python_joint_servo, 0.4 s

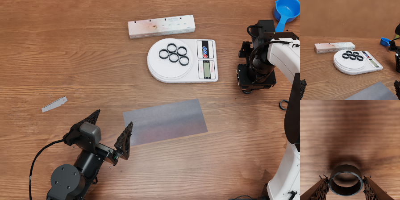R joints 0 118 79 -53 -1 -1, 366 -257 15, -5 0 -100, 0 -100 0, 31. L joints -22 1 0 -3 5 -13, 219 143 187, 88 -46 -7, -44 -87 22, 89. Camera 21 46 901, 33 1 -94, -2 -100 -1
right.servo_j([0.004, 2.064, 1.384, -0.924, -0.018, -0.015])
right.gripper.move(0.031)
left.servo_j([-0.388, 0.010, -0.003, -0.061, 0.088, -0.220])
left.gripper.move(0.089)

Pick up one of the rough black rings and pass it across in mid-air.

right.servo_j([0.000, 1.828, 1.234, -0.795, -0.173, 0.131])
right.gripper.move(0.000)
left.servo_j([-0.350, 0.289, 0.100, 0.124, 0.282, -0.187])
left.gripper.move(0.088)
